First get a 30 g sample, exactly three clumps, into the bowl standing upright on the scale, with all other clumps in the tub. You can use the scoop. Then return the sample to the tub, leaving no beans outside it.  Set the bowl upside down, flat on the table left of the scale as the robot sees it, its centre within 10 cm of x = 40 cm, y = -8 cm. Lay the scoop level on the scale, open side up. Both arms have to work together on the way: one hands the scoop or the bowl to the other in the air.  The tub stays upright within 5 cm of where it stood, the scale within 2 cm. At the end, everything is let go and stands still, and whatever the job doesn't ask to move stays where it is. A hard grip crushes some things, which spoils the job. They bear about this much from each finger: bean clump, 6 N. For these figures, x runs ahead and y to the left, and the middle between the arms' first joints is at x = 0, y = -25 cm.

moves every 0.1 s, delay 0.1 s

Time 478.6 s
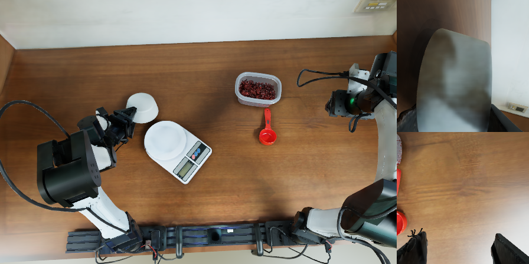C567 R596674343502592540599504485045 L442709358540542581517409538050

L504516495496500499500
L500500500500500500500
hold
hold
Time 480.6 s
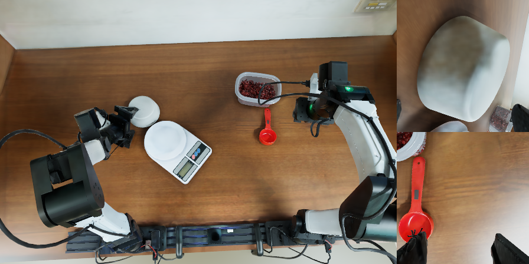C567 R575689344502594535599504484045 L441711351539565565522425562094

R465516506502504500500 L486477495496501513500
R466521506501504500500 L483469492497501513500
R476518504500504499500 L484470498502501511500
R482514503500504499500 L481467497505501509500
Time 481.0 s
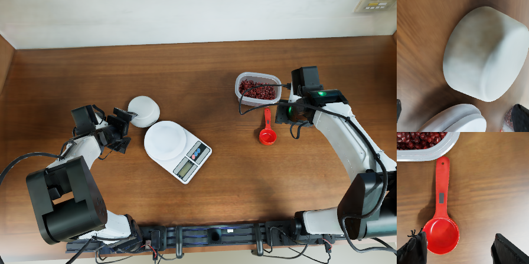C567 R564694345503593536598504483045 L440708345535576555528436571094

R485511505502503499500 L479467488504501507500
R486509505 L481468489505501506500
R489506502 L483465494508502506500
R493502502 L486468493507503504500
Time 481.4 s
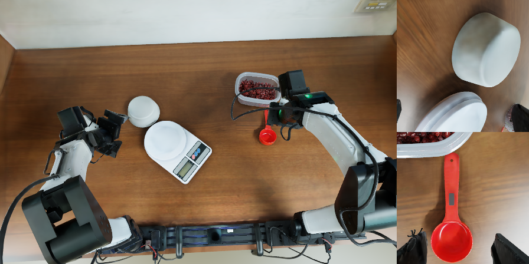C567 R560699346504594535598503480045 L435700338531578554530438573094

R494500503 L487469492506503503500
R494500503 L489470496507503503500
R494500502 L492475500507503504500
R494500502 L493478500507503503500
